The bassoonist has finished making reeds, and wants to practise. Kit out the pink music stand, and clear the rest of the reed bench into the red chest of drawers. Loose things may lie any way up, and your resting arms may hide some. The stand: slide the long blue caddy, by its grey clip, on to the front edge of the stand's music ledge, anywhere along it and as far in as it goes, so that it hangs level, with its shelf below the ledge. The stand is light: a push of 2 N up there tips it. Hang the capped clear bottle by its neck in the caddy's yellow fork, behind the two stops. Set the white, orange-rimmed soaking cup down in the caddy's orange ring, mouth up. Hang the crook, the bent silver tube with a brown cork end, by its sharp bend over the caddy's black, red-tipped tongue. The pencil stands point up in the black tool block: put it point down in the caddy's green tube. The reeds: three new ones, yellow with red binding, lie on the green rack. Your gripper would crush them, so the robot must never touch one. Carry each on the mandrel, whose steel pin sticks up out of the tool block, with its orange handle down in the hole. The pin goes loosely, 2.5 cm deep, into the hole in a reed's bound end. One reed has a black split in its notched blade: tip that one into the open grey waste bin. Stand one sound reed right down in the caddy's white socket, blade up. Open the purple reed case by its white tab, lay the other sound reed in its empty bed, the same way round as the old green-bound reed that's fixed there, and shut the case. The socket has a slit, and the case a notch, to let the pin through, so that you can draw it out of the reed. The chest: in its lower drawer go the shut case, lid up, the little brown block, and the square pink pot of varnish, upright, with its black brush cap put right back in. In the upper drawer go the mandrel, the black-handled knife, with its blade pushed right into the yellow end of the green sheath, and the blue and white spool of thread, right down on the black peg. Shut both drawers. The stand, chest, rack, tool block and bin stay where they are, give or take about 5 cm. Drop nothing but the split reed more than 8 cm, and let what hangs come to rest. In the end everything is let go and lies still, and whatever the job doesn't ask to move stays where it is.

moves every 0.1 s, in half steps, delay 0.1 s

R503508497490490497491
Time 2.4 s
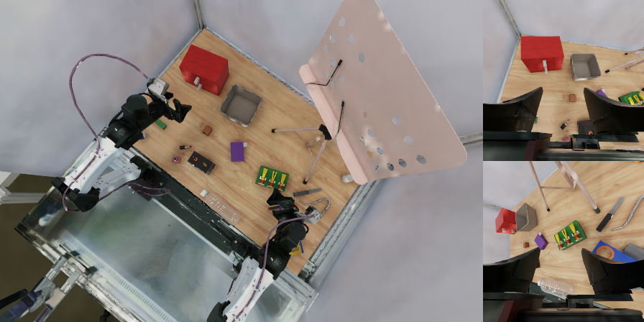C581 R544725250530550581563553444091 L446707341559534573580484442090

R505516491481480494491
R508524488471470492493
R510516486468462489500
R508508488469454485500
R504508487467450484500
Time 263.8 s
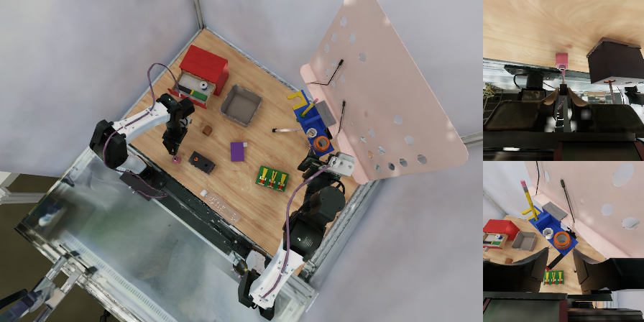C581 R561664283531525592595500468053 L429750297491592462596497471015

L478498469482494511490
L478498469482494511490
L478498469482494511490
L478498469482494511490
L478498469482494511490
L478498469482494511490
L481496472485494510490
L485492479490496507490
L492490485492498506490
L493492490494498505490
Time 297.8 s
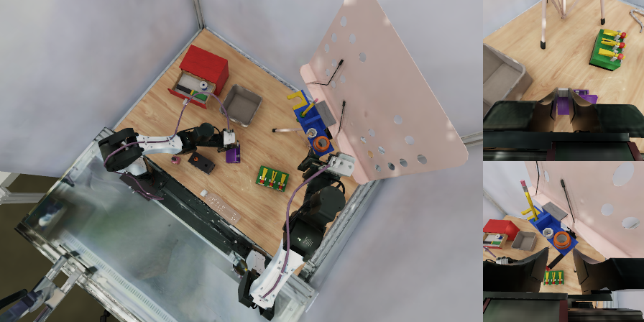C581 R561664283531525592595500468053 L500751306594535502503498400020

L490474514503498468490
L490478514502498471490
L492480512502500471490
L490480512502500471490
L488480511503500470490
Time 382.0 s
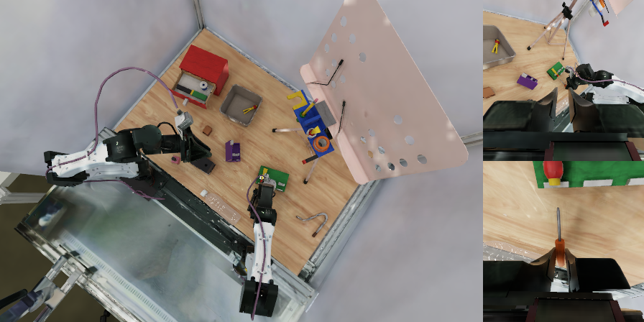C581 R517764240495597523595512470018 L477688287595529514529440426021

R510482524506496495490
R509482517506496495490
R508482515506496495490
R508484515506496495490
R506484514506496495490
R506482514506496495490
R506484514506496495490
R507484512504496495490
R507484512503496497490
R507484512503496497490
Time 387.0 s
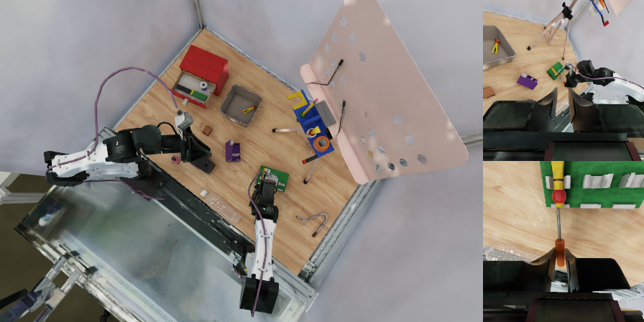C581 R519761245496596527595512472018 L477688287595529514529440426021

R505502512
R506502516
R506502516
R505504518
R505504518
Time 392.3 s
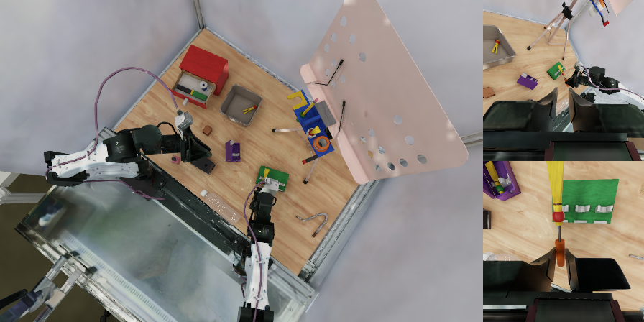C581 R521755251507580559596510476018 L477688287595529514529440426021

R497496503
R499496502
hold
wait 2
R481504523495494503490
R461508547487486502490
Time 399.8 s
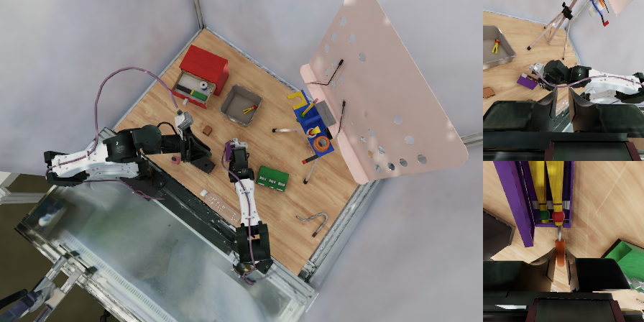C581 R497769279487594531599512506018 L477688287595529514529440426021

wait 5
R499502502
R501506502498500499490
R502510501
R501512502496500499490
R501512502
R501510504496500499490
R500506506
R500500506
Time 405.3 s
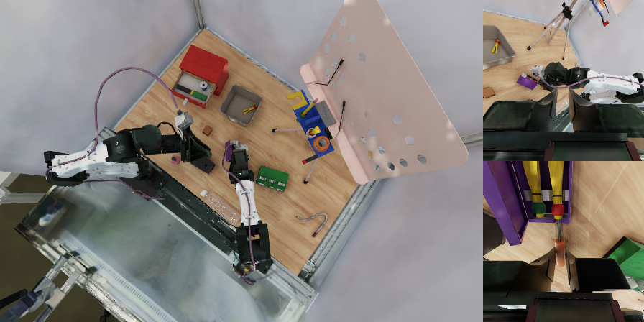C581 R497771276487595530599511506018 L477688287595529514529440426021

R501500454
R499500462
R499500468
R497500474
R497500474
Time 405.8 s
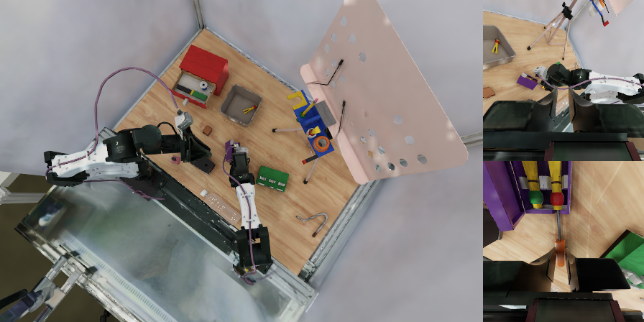C581 R497771274487595529599511506018 L477688287595529514529440426021

R497500474
R497500474
R499500475
R499500475
R499500477
R499500483
R499500483
R499500483
R499500483
R499500483
R499500483
R499500483
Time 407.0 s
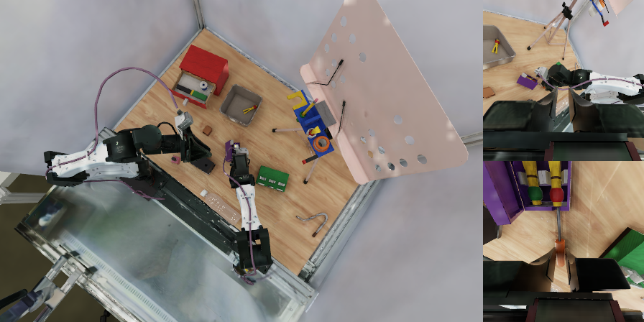C581 R498771272487595529599511506018 L477688287595529514529440426021

R500500485
R498500491
R497500495
R497500495
R497500495
R497500495
R497500495
R497500495
R499500496
R499472489 L481500507491502502521
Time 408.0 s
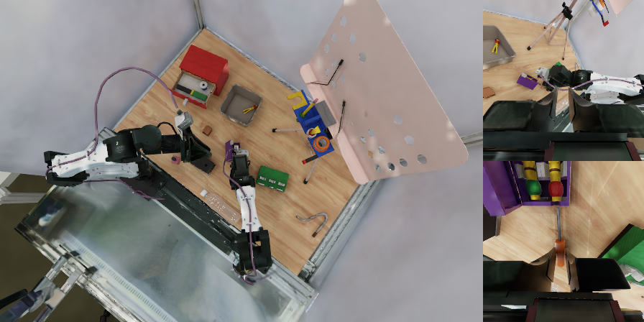C581 R498771271487595529599511506018 L477688287595529514529440426021

R499444483 L463500512482502503521
R499418481502498501490 L457508527467504507515
R500404487508496500490 L459514527455510510500
R498404506521486498490 L472524525447516511500
R499414518530476496490 L482528518440520512500
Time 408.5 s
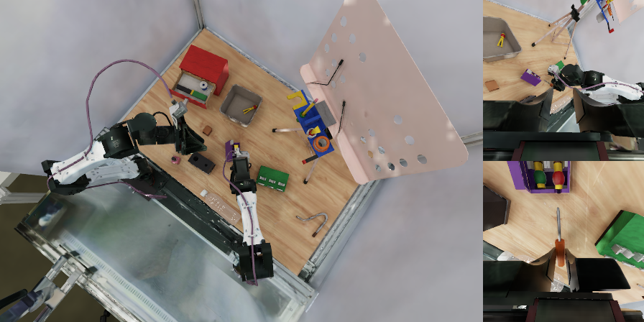C581 R498762267487594530599512506018 L471690296594533514533432435042

R498426527537468494490 L493526510438524511500
R497436532542462493490 L497524510437524509500
R495448538546460493490 L501518511438522507500
R492456541548458493490 L502518513438520507500
R490458547550456494490 L504518514438520507500
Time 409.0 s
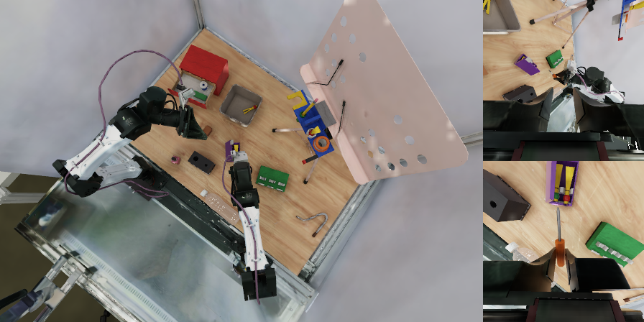C581 R499748270483585549597505524018 L471699306590543494537415462042

R491454554552456492490 L506516516436518506500
R489450557554458493490 L508516517436518506500
R489448557556458494490 L509516519436516506500
R493446560556458494490 L513516518436516506500
R493444560558458494490 L516516517436514506500
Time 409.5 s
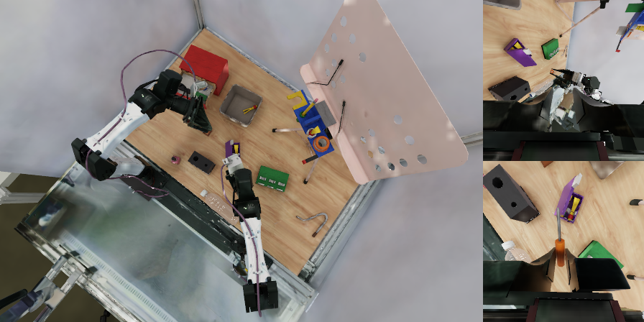C581 R497743274473573563590495544018 L474706313587543475541410487042

R490442562558458494490 L521518514436514506500
R489442559560458495490 L526520512434512504500
R487438559560458493490 L537516501441510503500
R488436557562456493490 L545514490447508503500
R486434556562456493490 L536496485463506499500
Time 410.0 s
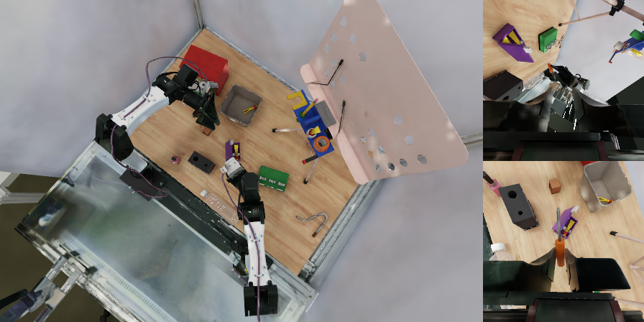C581 R496737281459554573577478560018 L481716319582538457549414517042

R486434556564456494490 L523480484477506493500
R484436554564456494490 L510474488483504493500
R483440551562456493490 L503476490487504494500
R481446551560456493490 L501478490487504494500
R482452549559456492490 L501480490489504495500
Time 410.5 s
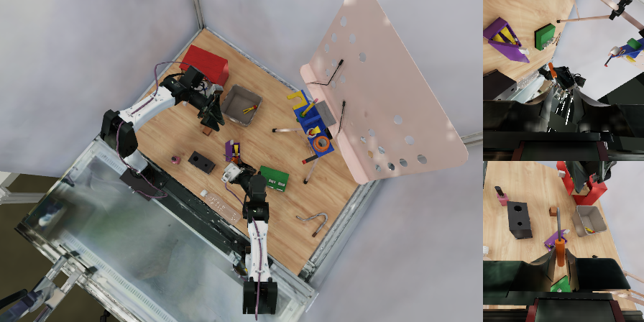C581 R494729287445534576565460565018 L484716318582535455548415521042

R480452546559456490490 L499480489489504495500
R481452542561456491490 L499482489489506495500
R482452541561458491490 L498482487488506497500
R482448541561458491490 L498482487488506497500
R482446541563458491490 L498482487488506497500
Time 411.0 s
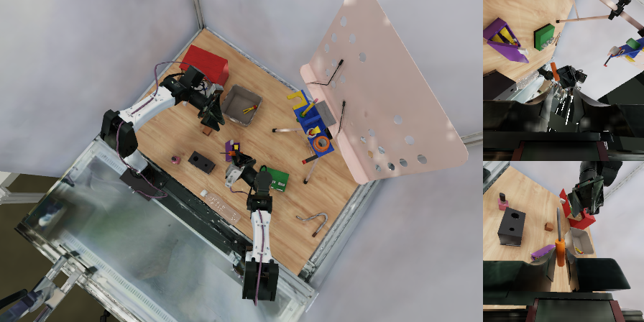C581 R491725294429516569549441564018 L484716318582535455548415522042

R481438542565458492490 L498482487488506497500
R483430545565460492490 L498482487488506497500
R484428541563464491490 L499486489488504497500
R486436533555470491490 L498492491492504498500
R486450525543478494490 L500498494
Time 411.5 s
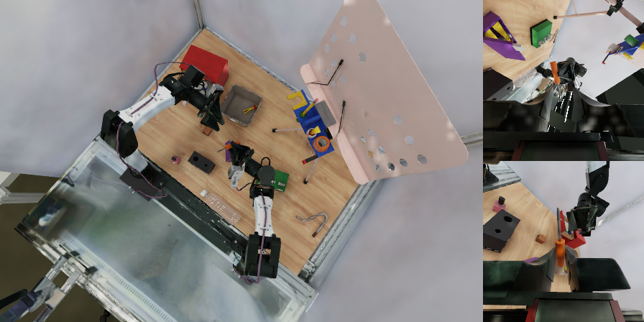C581 R487719300415500553535424555018 L484714318582532453546415523042

R489464522533484495490 L499502496
R491472522526488497490
R491478524521490498490
R490482526517492499490
R491486524515492498490
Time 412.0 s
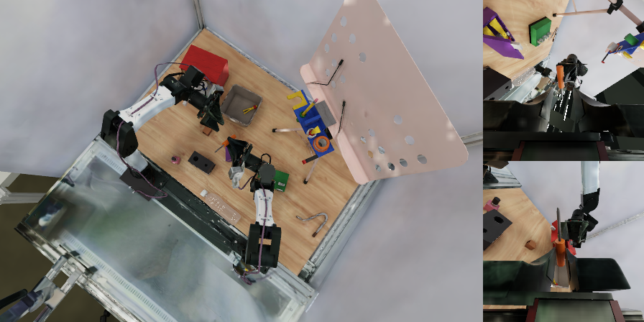C581 R485714302411494544528415544018 L484714317582531452547415525042

R492490521511494499490
R493492517509496498490
R494496515506498500490
R496498515
R496498515
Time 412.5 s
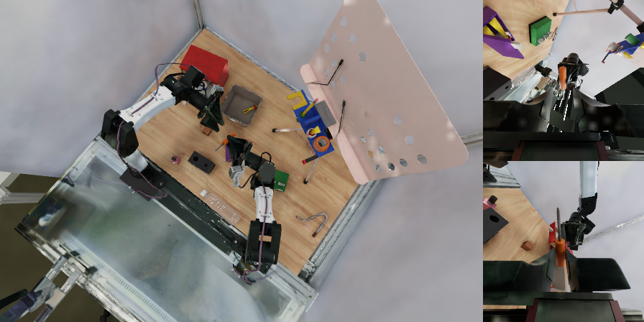C581 R485713303410493543527413541018 L484714317582531451547415525042

R496500515
R496500515
R496502515
R496502515
R496502515
R496502515
R496502515
R496502513
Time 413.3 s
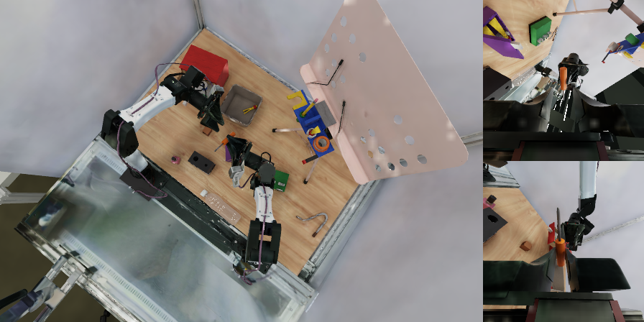C581 R485713303410492542527412541018 L484714317582531451547415525042

R497500510
R501496504
R501496502
hold
hold
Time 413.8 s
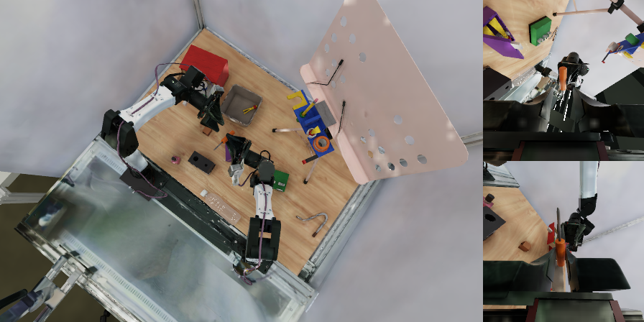C581 R484713305410492542526412540018 L484714317582531451547415525042

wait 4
L517506491
L532512482502498499500
L540516478
L537520482
L531512493504492501500
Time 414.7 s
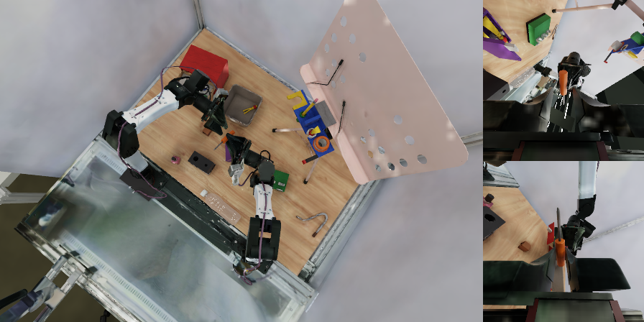C581 R484713305409492542526412540018 L488715313581530449546415524042

L527508500506490502500
L523510500505490504500
L519512499505490504500
L514510502505490504500
L514512502505490504500
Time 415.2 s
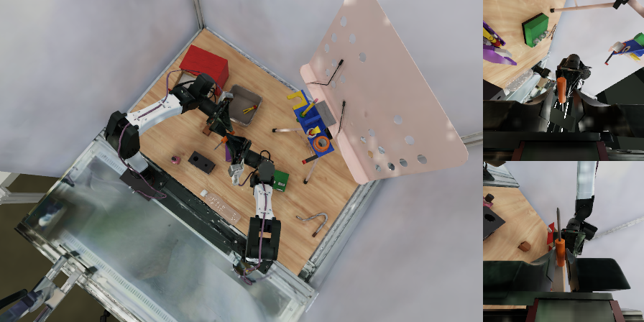C581 R484713305409492542526412540018 L492716311581529449546414524042

L515512500505490504500
L513512500505490504500
L510510503505492504500
L507506506505492504500
L504504509505492504500
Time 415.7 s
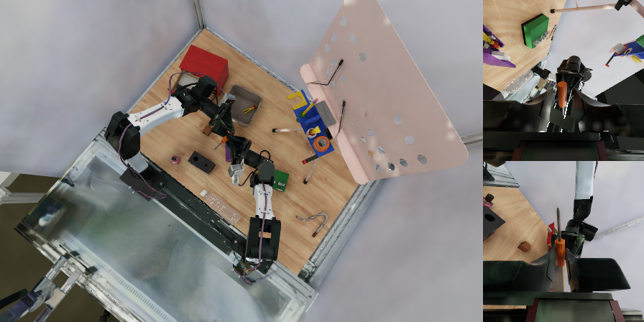C581 R484713305409492542526412540018 L494717310581529449546415524042

L504506509505490504500
L504506509505492504500
L504506509505492504500
L502506509505492504500
L502506509505492504500
L502506509506492502500
L502506509506492502500
L502506509505492504500
L502506509505492504500
L502506507505492504500
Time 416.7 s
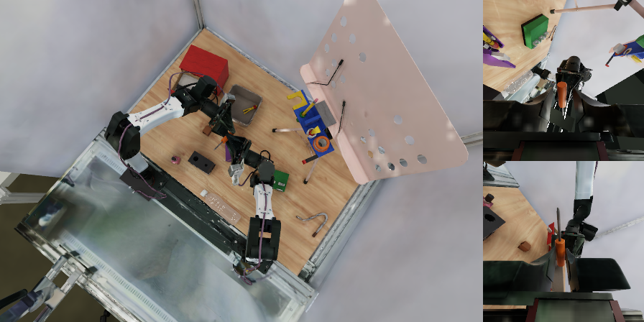C581 R484713305409492542526412540018 L494717310581529449546414524042

L502506509505492504500
L502506509505492504500
L502506507505492504500
L502506509505492504500
L502506507505492504500
L502506507505492504500
L502506509505492504500
L502506509505492504500
L502506509505492504500
L502506507505492504500
L502506507505492504500
L502504507505492504500
L500504506504494501500
L501502504504494501500
L501502504504494501500
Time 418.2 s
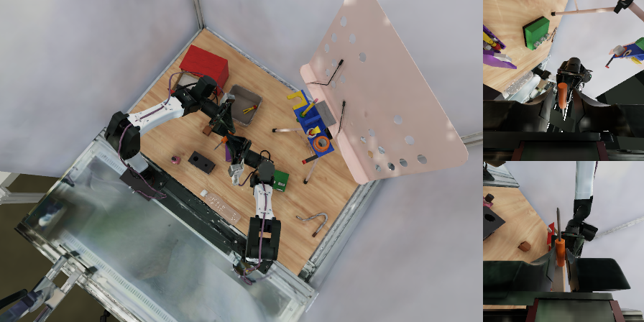C581 R484713305410492542526412540018 L495718310581530450546415524042

L499502504504494501500
L499502504504494501500
L499502504504494501500
L499502504503494503500
L499502504503494503500
L499502504503494503460
L499502504501494502460
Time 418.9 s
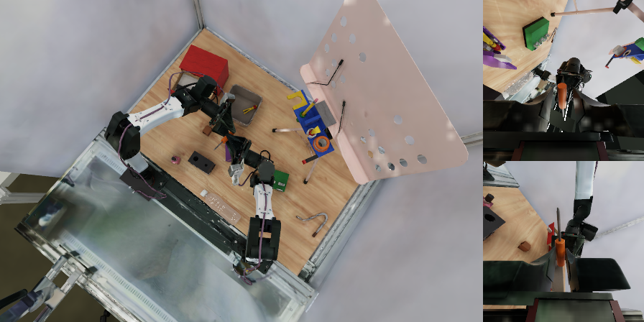C581 R484713305410492542526412540018 L495718311582530451546414524035

L499502504501494502472
L498500501502496501482
L498500501504496501482
L498500501504496501482
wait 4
R498502499498498499517
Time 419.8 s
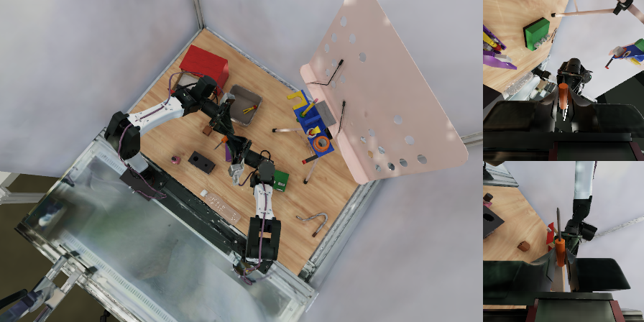C581 R484712305410492542527412540018 L495718311582530451546415525019

R498502499498500499517
R500500500498500499516
hold
L500494500
L500494500
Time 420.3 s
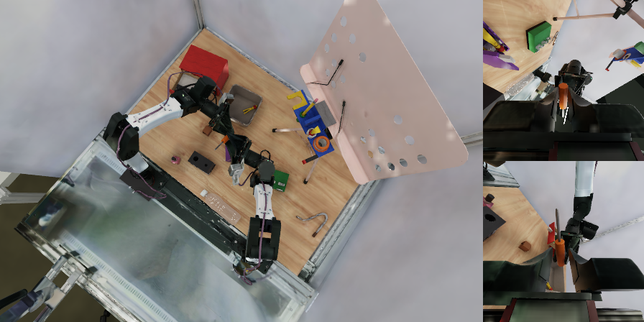C581 R484713305410492542527413541034 L495719311582532453547415524018

L500494500
R515498492 L500494500
R532500484 L500494500
R557502471 L500494500
R576506460 L500494500
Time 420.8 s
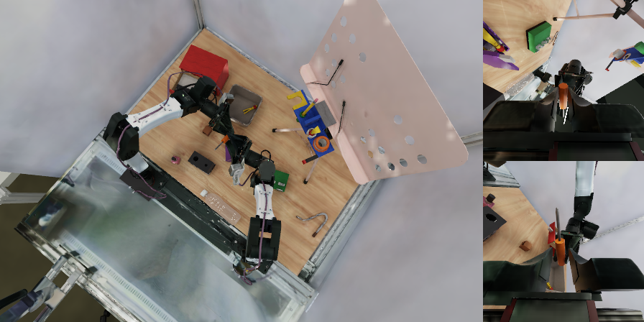C581 R486713305410492542527413541034 L495719311582533453547415524019

R562510460 L500494500
R531512465 L486500521503490505490
R501516475498492499500 L470504539505480512490
R491520481496492501500 L453510559508468521490
R494524486493494502500 L440518578509460528490
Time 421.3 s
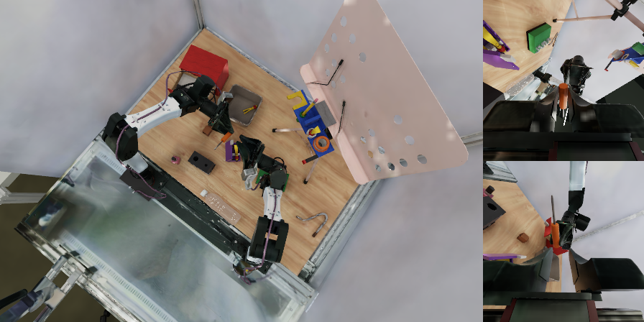C581 R496711301410491543527411537034 L493718313584534457547415525019

R495526488493496502500 L453526559507468527490
R495526488491498502500 L452536557506468531490
R496524491493498502500 L450542556505466533490
R496524491491498502500 L457536548504472528490
R496522491494498500500 L449532560506466529490
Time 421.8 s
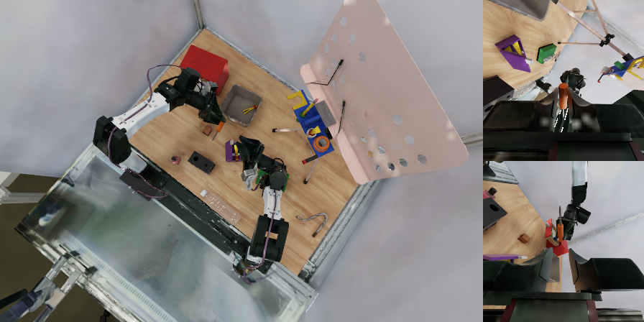C581 R496711301410491542526411537034 L484719326586547479552420531019

R496524491493498502500 L446534563507464531490
R496522491493498502500 L456532550505470526490
R496522491493498502500 L448530558506466529490
R496524491491498502500 L444530565506464531490
R496524491491498502500 L453528553502470528490
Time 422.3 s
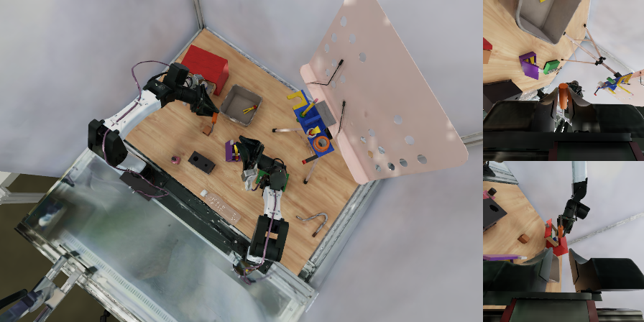C581 R496711301410491542526411537034 L477721335582557495555425536019

R496526491491498502500 L447528561504464530490
R496526491491498502500 L445522567506462531490
R496526491491498502500 L456514558505468524490
R496526491491498502500 L449508568507462525490
R496526491491498502500 L445506575509460528490
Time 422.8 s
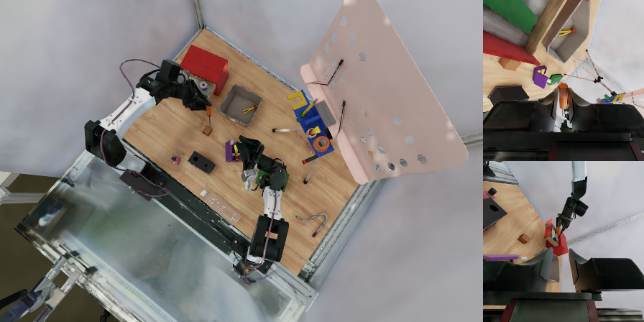C581 R496711301410491542526411537034 L469726345572569510559432544019

R498522493494498500500 L454502564508466523490
R499514496 L448502572509462526490
R501506498 L443508575511458528490
R500504500 L450508563508464523490
L443510573509460526490
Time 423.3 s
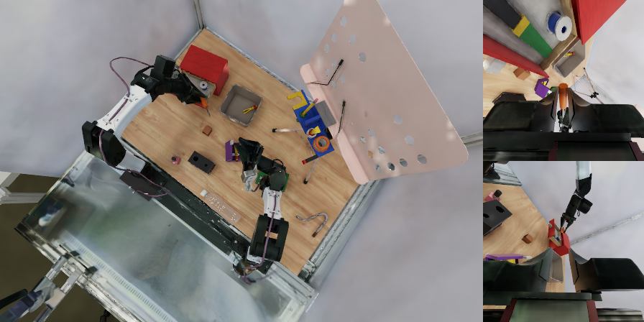C581 R495713300409492542526412540034 L461728355559576526558437551019

L440510578509458528490
L449506568507464525490
L443510575509460528490
L437522580506456531490
L445528567503462526490
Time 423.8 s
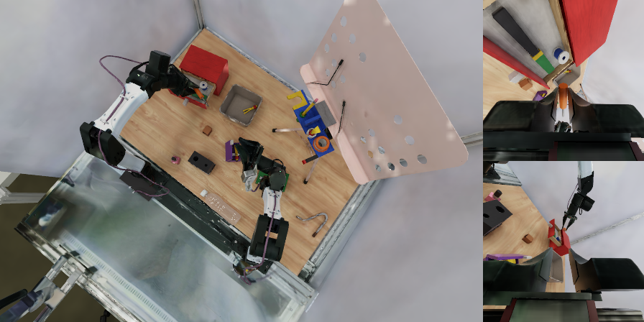C581 R495714300409492542526412540034 L453727364544579541555439557019

L438530576502458528490
L434530575504458530490
L444524569505462526490
L443526567505464526490
L445528559503466524490
